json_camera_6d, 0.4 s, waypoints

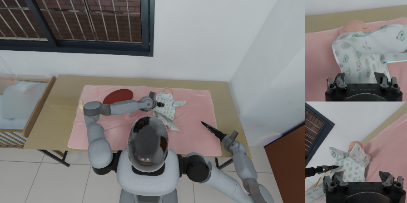R 396 167 1273, -58 -50 64, 58 29 76, 80. L 68 18 1412, 39 1 92, 89 27 -38, 68. Camera 1308, 2 -56 -83
{"right": {"position": [0.396, 0.167, 1.273], "rotation": [0.570, -0.813, -0.120, 0.577, 0.293, 0.763], "gripper": 0.080}, "left": {"position": [0.068, 0.018, 1.412], "rotation": [0.251, -0.963, -0.095, 0.886, 0.268, -0.378], "gripper": 0.068}}

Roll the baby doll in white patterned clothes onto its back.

{"right": {"position": [0.315, 0.144, 1.326], "rotation": [0.576, -0.809, -0.118, 0.570, 0.294, 0.767], "gripper": 0.079}, "left": {"position": [0.043, 0.033, 1.435], "rotation": [0.133, -0.982, -0.132, 0.803, 0.185, -0.567], "gripper": 0.067}}
